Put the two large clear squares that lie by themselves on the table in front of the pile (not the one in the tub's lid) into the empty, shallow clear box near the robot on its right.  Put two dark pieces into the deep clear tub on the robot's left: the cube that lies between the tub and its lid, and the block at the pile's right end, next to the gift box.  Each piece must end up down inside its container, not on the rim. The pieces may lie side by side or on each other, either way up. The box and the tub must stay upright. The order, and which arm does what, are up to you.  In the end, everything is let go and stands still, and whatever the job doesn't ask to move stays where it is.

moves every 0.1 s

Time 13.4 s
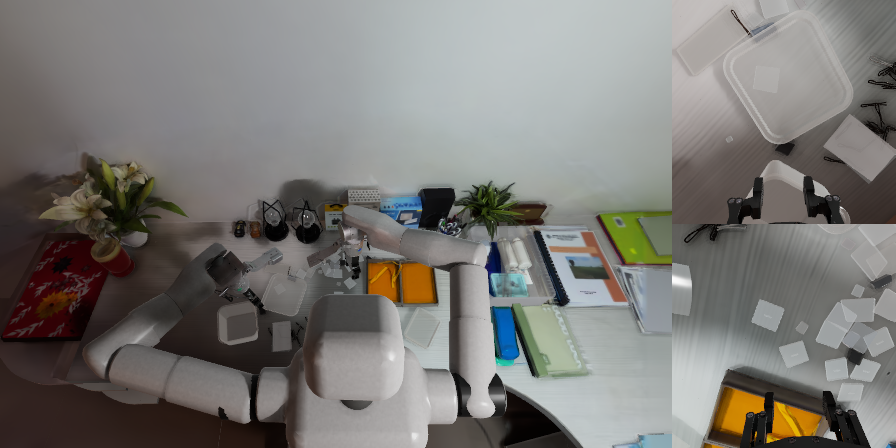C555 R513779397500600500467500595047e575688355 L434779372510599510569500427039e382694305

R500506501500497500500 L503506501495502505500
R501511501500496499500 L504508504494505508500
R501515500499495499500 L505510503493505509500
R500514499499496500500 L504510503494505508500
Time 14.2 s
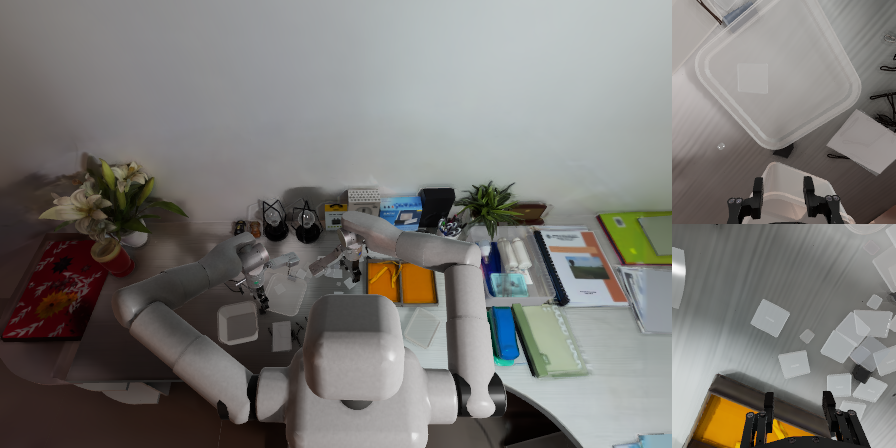C555 R513787398500600500457500590047e572690355 L436786373492600495561500421039e395683327

R500509500500497500500 L502506499496502504500
R501508499 L501505499496502504500
R501507499500498500500 L500505500497502504500
R501507500500497500500 L500506500497502503500
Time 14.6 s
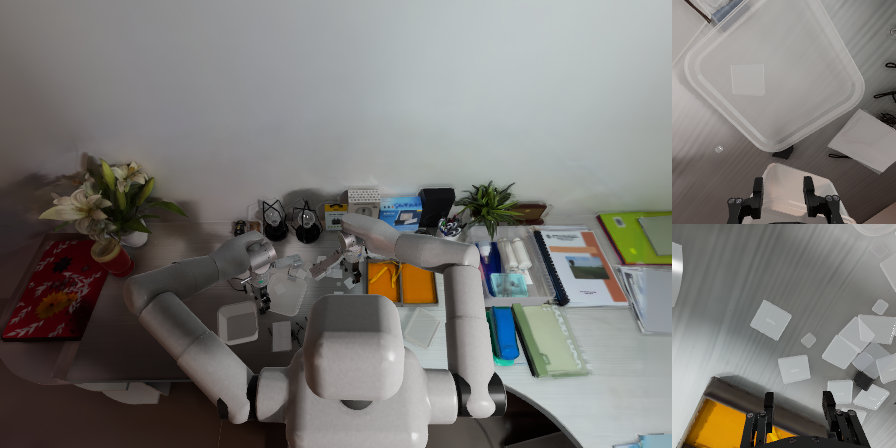C555 R513790398500600500454500589047e571692355 L437788373486599491559500419039e400681332

R501506500 L500506499497501503500
R500506500 L500506499498501503500
R500505499500498500500 L500505499498501503500
R501505499 L500505499498501503500
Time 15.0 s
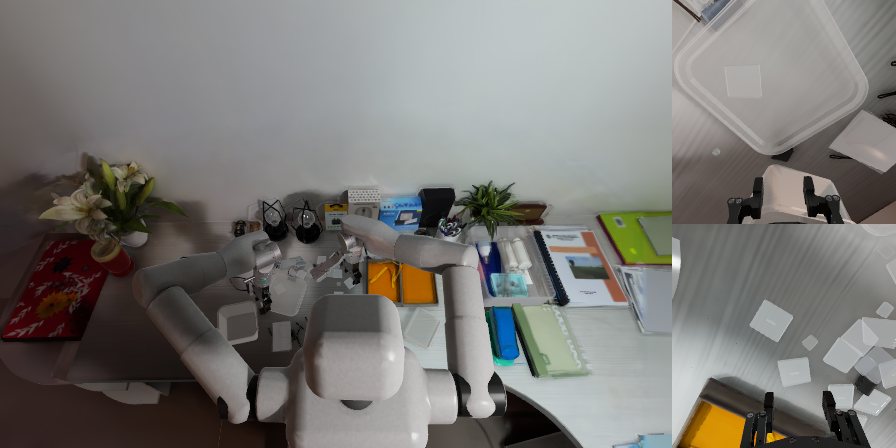C555 R513792398500600500452500588047e571693355 L437789373482598488558500419039e404680336

R501505499 L500505499498501503500
R501505500500499499500 L500505498497501503500
R500505500500498499500 L500505499498501503500
R500504499 L500505499498501502500
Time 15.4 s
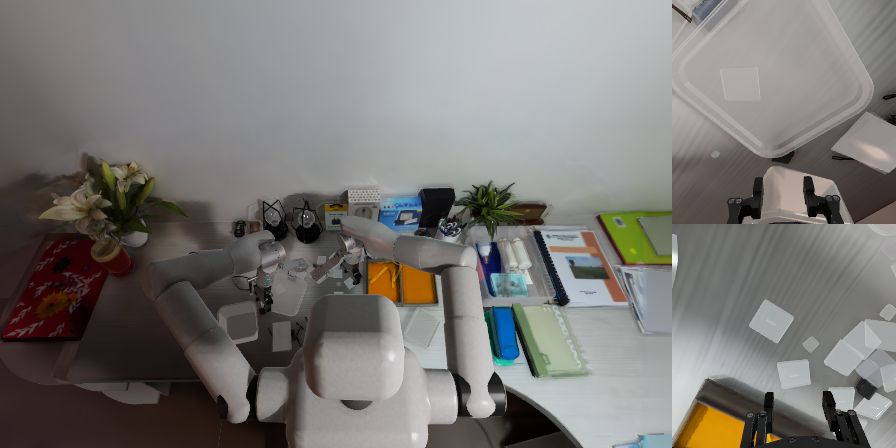C555 R513793398500600500450500587047e570693355 L437791373478596485557500418039e409679340

R501504499499499500500 L499505498498501502500
R501504499 L499505499498501502500
R501504499500499500500 L499505499498501502500
R500504499 L499504499498501503500
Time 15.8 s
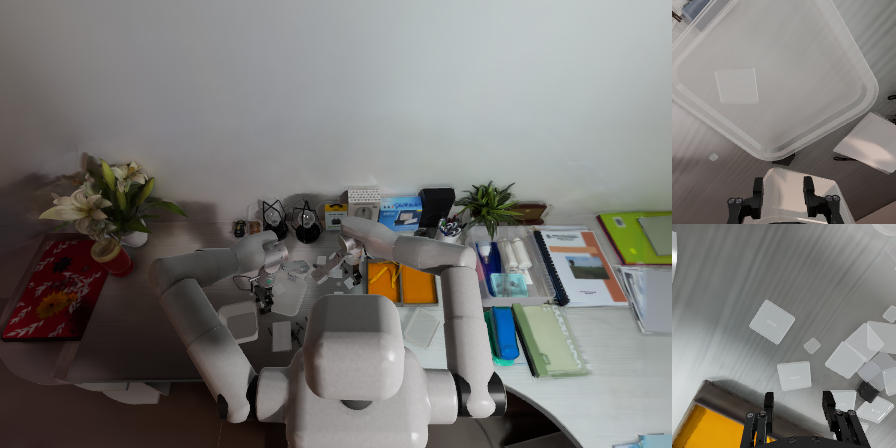C555 R513794398500600500449500586047e570694355 L436793373475595483556500417039e411680341

R500504499500498500500 L500504498498501502500
R501503499 L500502499
hold
hold
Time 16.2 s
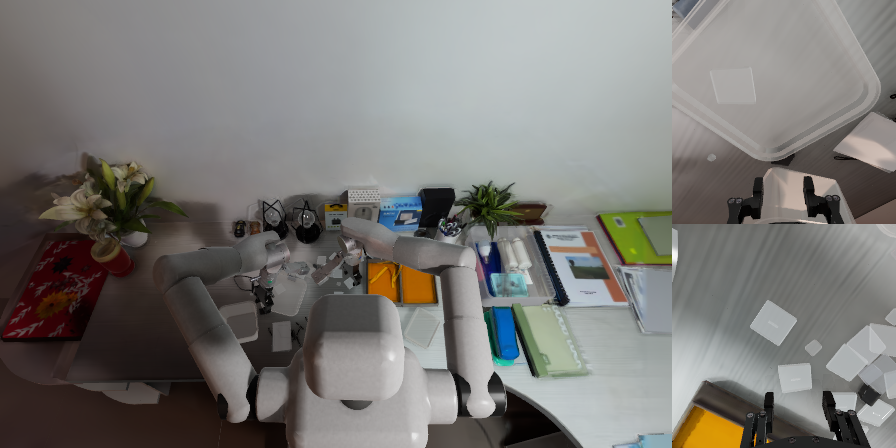C555 R513795398500600500448500585047e570695355 L436793372473595482555500417039e413680343

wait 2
R500506499500501500505 L498506498
R500510500500502500505 L496511496
R501512500499503500500 L495513495500501500500
R500512499 L495514495
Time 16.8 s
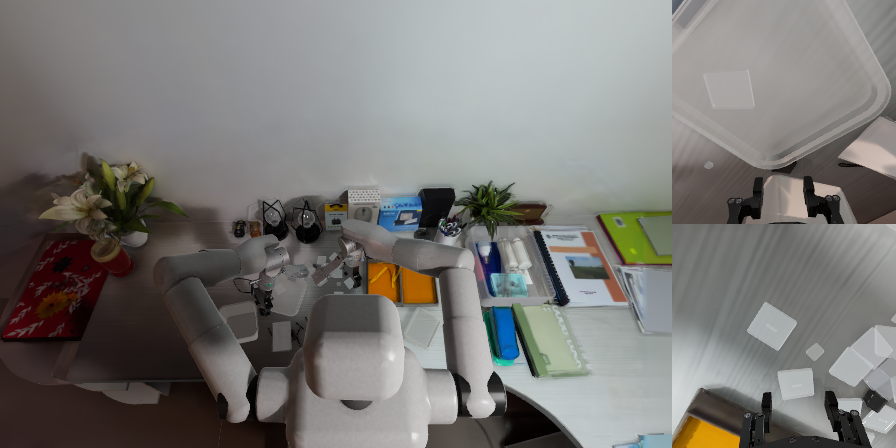C555 R513799398500600500450500586051e569697355 L435797372473595483554500416039e412682343

R500512499500502500500 L494514495
R499509499 L495511495
R500510500 L495510497
R500511500 L496512497
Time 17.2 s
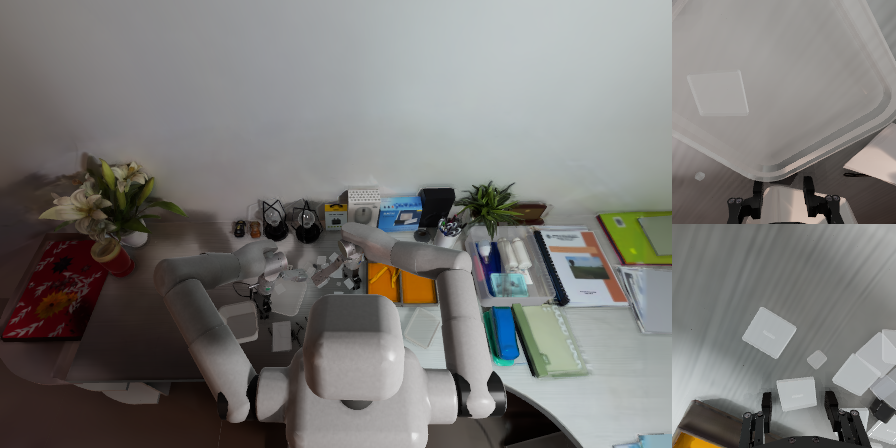C555 R513803398499600500451500587052e569699355 L433802370473595483554500416039e412684343

R500508499 L499508498
R499503499 L502503499
L504500502
L504500501
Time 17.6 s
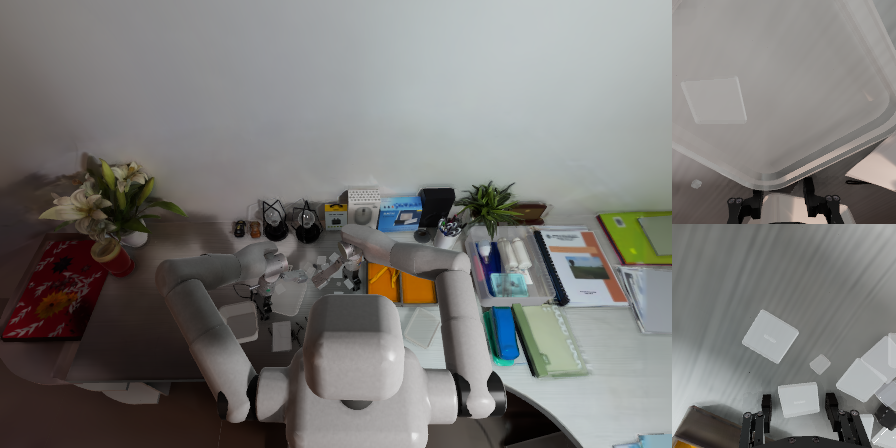C555 R513804398500600500451500587052e568700355 L434803370473595483554500416039e412686344

L503501500
hold
R500500500500500500470 L501501500500500500470
R500500500500500500470 L500501500500500500470
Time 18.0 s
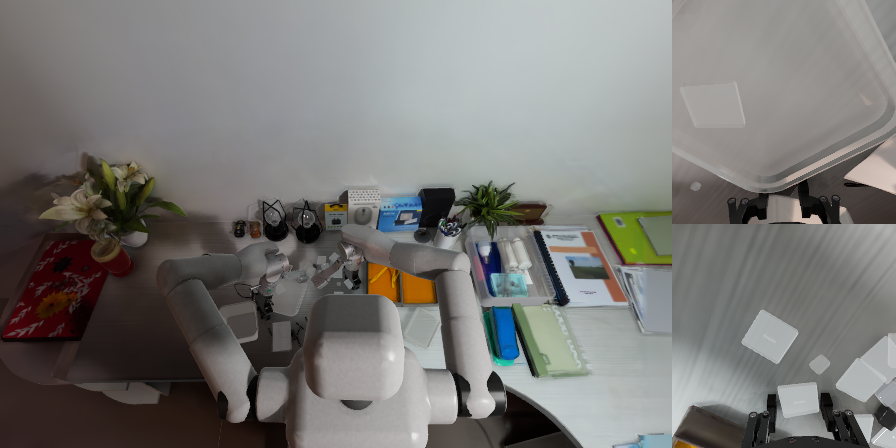C555 R513804398500600500451500587039e568700355 L434804370473595483554500416026e412686344

R500500500500500500480 L500500500500500500481
R500500500500500500487 L500500500500500500486
R500500500500500500487 L501500500499500500486
R500500500500500500487 L501500500499500500486
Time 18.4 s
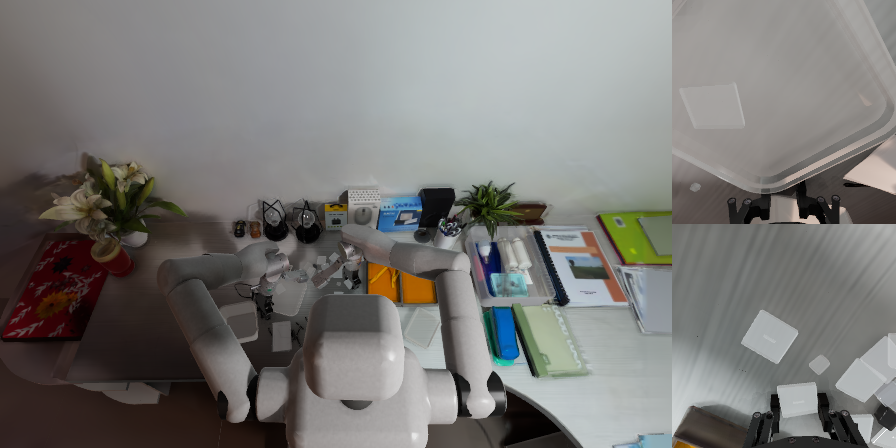C555 R513804398500600500451500587036e568700355 L434804370473595482554500416024e412686344

R500494500 L502499495
R500488500 L503497490
R501486501e505497500 L504497489
R501485502e506496500 L504494495500500499490
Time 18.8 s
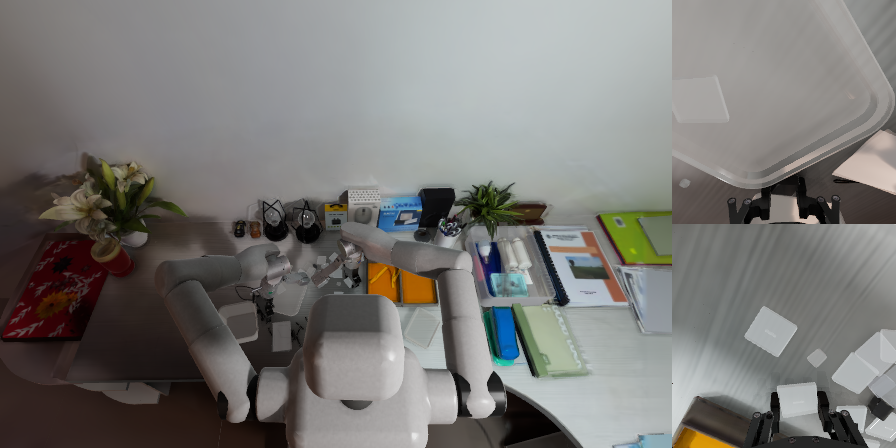C555 R513801398500600500450500587036e569699355 L435803368472594482554500416024e411686343

R500485500 L504490500501500498490
R500484500 L504487503
R501483501 L503487503502500498490
R501483501 L503488503502500498490
